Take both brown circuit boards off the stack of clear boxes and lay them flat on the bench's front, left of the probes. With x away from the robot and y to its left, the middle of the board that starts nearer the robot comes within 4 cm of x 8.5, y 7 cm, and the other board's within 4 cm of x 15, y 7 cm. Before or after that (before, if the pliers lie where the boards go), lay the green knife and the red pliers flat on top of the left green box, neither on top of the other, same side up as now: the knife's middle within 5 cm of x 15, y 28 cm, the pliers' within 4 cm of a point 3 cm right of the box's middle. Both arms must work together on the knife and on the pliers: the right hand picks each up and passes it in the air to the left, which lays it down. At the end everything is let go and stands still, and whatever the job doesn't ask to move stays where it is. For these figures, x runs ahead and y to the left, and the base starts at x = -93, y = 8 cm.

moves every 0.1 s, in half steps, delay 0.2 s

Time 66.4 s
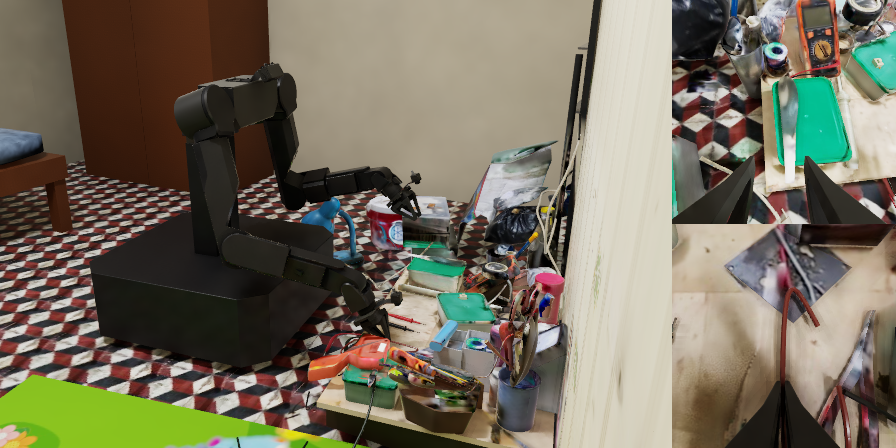C520 R533714607553582479464500407004e435650612 L565669727566567467455500410037e463656774

R494504507
R495504504
R494504502
R496504501
R496504501
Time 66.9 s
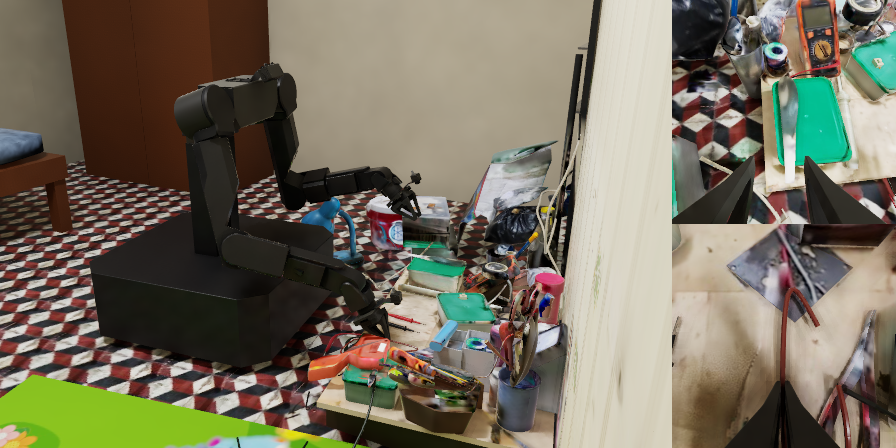C520 R532714608553582480464500407004e435650612 L565669727566567467455500410037e463656774

R496504501
R496504501
R496504500
R496504500
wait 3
R498492501
R501482502
R509468513
R513462523
